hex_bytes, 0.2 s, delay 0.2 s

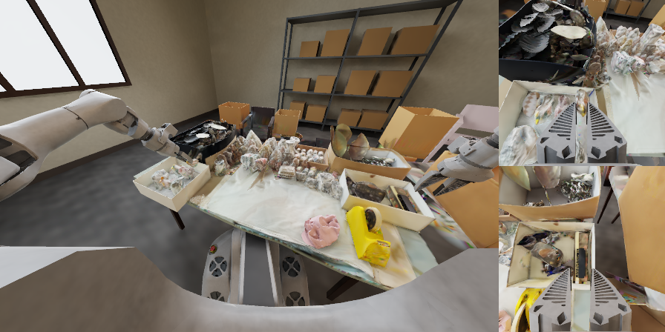R 709 407 397, 10 97 23, 91 0 -41, 49. L -335 420 637, 29 83 47, 92 -11 -38, 25. Base. Camera 587, 0 58 81, 100 1 0

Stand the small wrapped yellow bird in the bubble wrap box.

8008008008008008009536C18009617F67E67F8E0C800800800
